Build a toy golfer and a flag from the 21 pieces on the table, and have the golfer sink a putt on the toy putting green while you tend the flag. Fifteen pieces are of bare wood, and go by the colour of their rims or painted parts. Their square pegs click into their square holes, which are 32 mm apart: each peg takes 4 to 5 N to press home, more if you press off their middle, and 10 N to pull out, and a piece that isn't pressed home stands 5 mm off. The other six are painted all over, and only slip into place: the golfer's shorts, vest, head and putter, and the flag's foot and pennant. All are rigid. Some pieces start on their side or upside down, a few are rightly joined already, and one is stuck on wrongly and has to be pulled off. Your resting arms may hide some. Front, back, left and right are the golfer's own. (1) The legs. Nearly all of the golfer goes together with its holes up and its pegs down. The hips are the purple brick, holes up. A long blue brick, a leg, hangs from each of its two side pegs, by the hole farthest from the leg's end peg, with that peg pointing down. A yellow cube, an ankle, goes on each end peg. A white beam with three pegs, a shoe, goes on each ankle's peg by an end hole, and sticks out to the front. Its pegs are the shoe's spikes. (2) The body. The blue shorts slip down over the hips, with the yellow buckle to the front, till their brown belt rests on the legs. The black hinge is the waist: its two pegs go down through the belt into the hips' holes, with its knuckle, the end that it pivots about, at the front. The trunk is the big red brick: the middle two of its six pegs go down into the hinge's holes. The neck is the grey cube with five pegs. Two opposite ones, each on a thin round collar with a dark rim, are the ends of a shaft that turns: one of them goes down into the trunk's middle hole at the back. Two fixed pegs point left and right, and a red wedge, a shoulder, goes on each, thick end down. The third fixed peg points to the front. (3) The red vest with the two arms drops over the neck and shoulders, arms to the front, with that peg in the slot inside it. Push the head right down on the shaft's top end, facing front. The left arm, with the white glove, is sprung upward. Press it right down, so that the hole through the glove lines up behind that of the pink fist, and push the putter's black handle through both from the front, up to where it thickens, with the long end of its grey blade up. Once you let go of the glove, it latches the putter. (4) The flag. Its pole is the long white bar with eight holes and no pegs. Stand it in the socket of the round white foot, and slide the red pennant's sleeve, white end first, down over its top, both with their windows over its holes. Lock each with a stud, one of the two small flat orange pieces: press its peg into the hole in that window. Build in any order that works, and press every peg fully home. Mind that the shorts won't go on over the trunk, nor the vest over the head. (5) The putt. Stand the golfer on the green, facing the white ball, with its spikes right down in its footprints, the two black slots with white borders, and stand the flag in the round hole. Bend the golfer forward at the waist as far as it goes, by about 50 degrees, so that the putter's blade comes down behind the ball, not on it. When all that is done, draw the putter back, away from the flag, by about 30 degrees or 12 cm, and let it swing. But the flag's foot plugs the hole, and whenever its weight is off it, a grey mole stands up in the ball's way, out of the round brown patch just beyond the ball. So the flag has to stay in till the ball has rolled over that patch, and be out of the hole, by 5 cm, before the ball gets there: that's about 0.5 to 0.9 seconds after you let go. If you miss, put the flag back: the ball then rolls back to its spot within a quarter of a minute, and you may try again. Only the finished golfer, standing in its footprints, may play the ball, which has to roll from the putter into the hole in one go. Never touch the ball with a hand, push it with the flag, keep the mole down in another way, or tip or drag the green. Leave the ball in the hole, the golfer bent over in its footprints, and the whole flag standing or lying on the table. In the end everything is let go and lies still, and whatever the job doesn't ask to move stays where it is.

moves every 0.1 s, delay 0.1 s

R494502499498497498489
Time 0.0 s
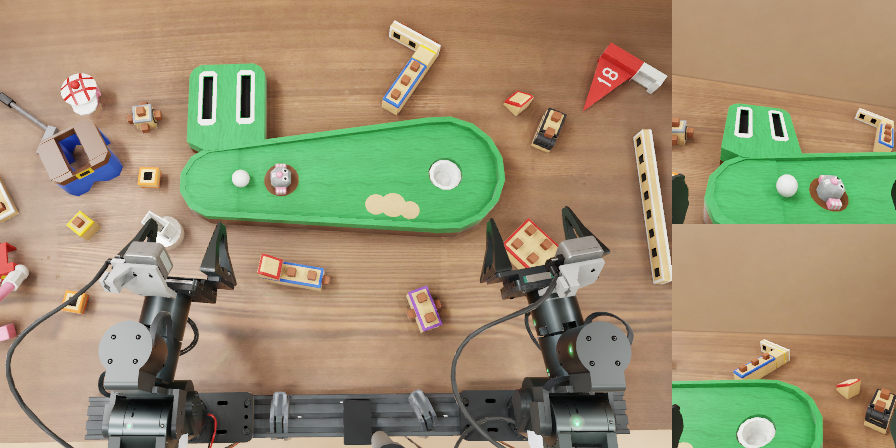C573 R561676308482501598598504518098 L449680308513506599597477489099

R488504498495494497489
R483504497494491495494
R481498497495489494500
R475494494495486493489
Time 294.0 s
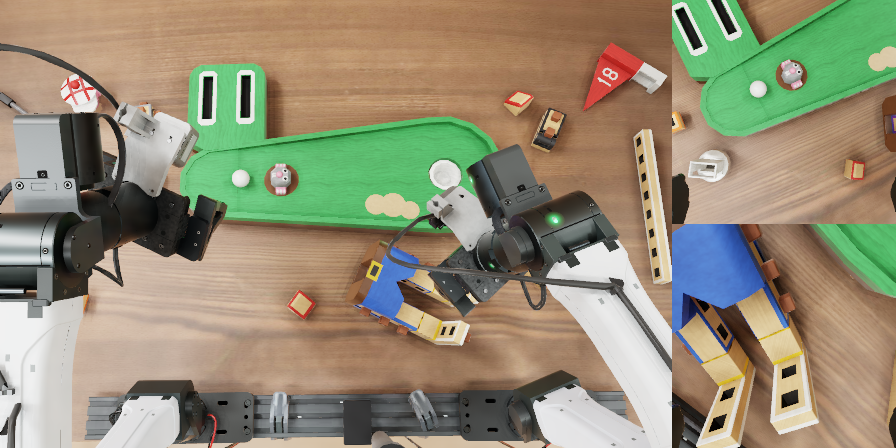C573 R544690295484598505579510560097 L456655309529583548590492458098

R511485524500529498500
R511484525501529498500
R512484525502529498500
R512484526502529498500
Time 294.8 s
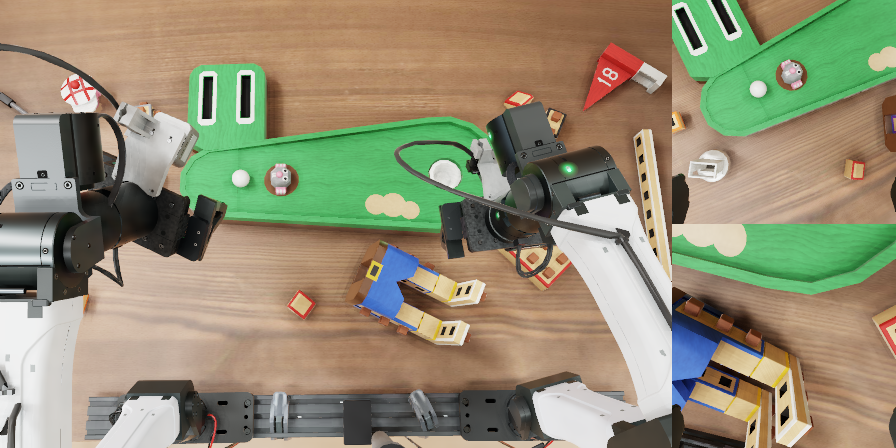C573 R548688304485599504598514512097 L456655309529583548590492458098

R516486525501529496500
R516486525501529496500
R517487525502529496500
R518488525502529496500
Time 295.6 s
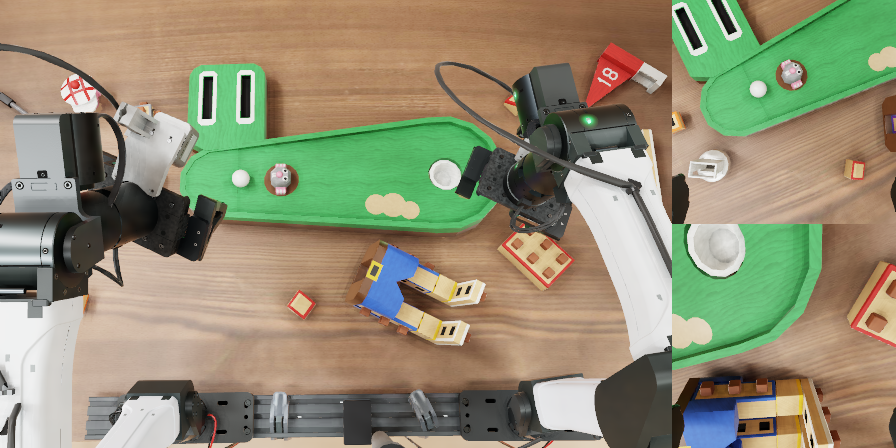C573 R554687315488599504588512454097 L456655309529583548590492458098

R522489524501529495500
R522489523501529495500
R522490523502529495500
R522490522502529495500
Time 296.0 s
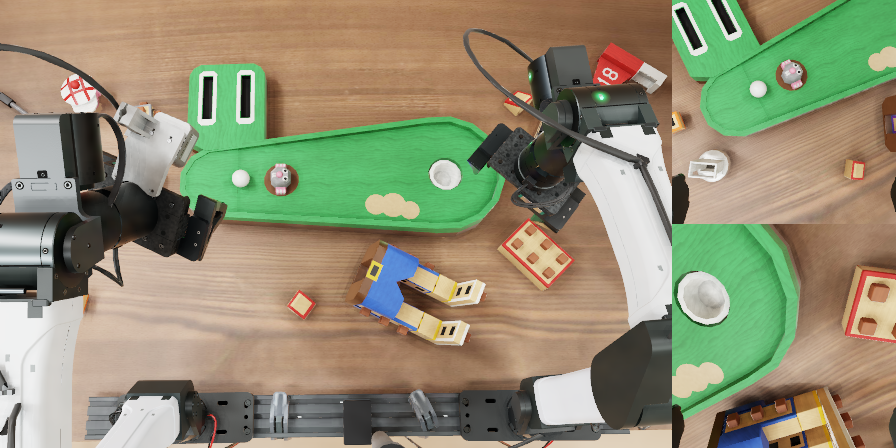C573 R559687320489599503571510431097 L456655309529583548590492458098

R523490522501529495500
R524491522501529494500
R524491521501529494500
R525492520501529494500
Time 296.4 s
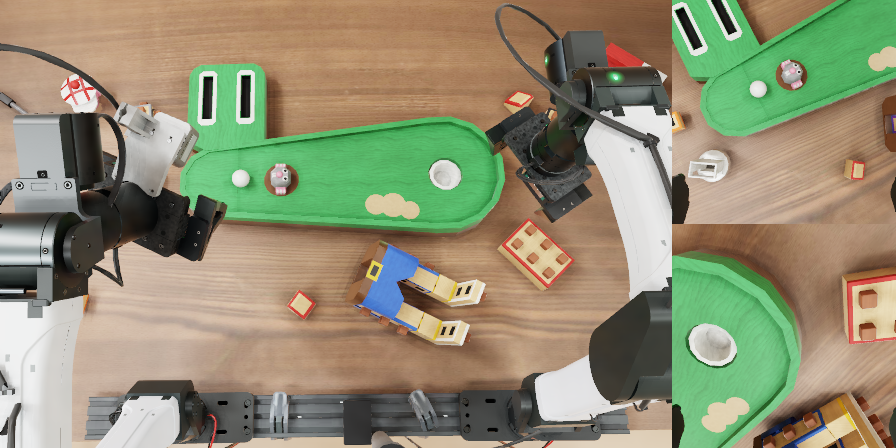C573 R563688325490599502549507413097 L456655309529583548590492458098

R526492520502529494500
R527493521501529494500
R527493521501529493500
R528496528501529493500
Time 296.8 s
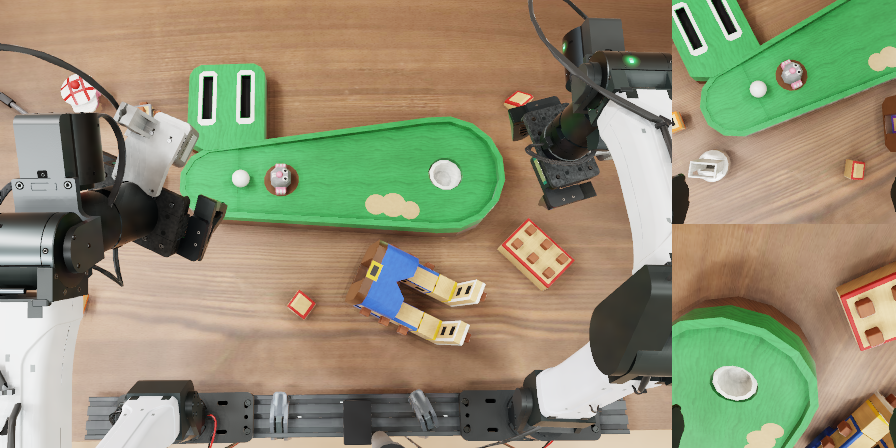C573 R568689330491600502523504403097 L456655309529583548590492458098

R529499533501529493500
R529504538501527493500
R529507539500525493500
R526506535501521493500
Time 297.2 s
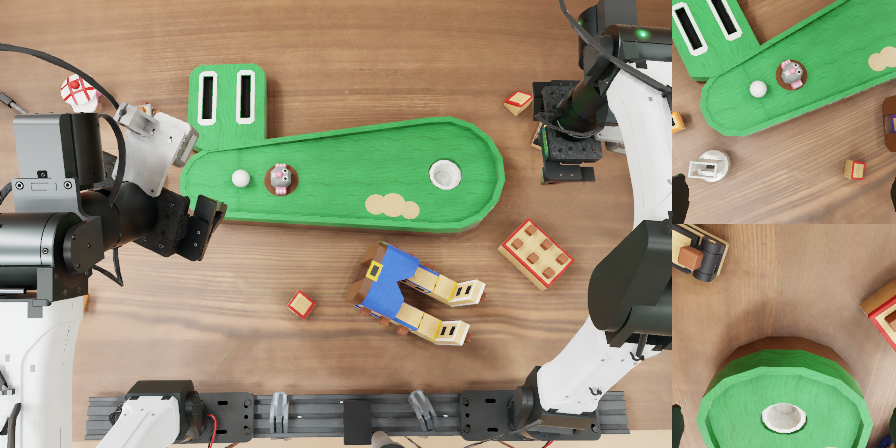C573 R574693340493600501496501400097 L456655309529583548590492458099

R527508535501520493500
R528510535502519493500
R528512535501519493500
R527515531501518493500
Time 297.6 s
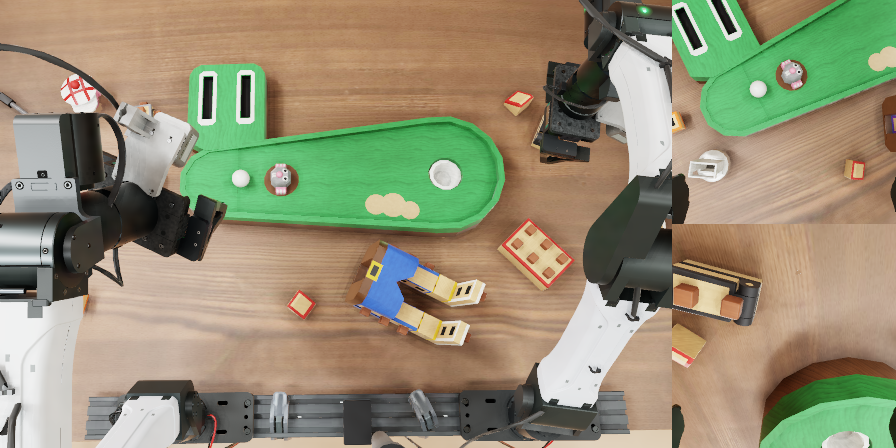C573 R579699351493600501478499403097 L456655309529583548590492458099

R525515527501515493500
R523512523502513493500
R521508520502511493500
R518506517503508493500
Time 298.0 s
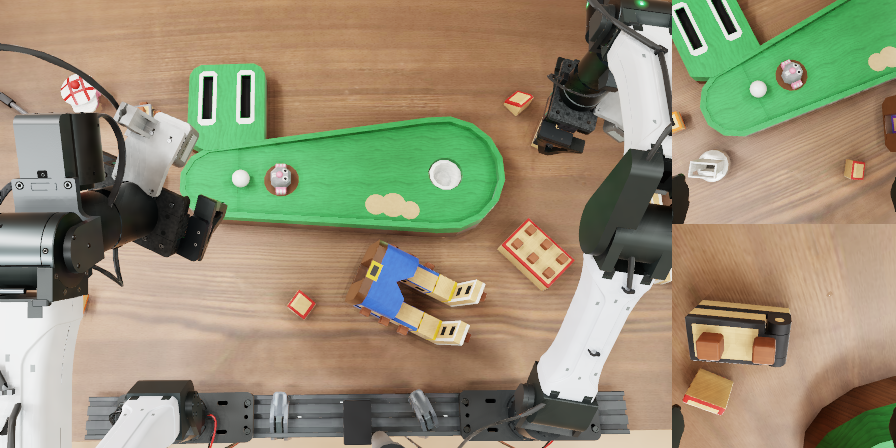C573 R583707356493600498465496406097 L456655309529583548590492458099

R516505514503506493500
R515504512502504493500
R515505509502504493500
R515505510502503493500
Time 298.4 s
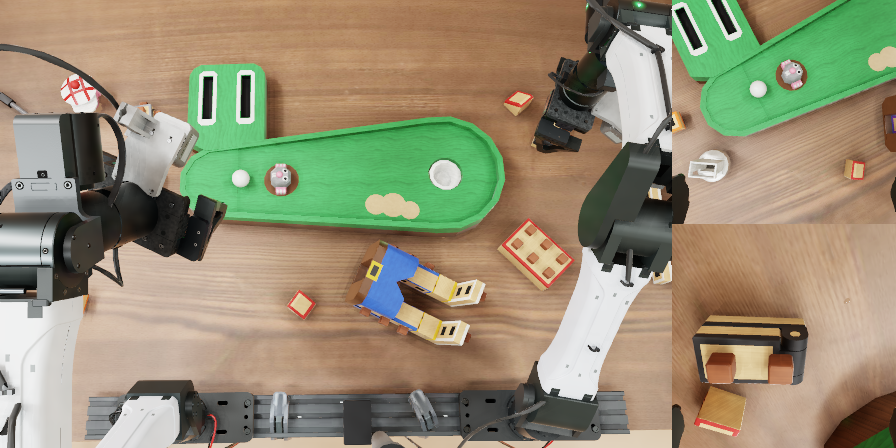C573 R584710358493600499461496408097 L456655309529583548590492458099

R514504508502503493500
R513506506500503493500
R513507505500502493500
R513505504500502493500
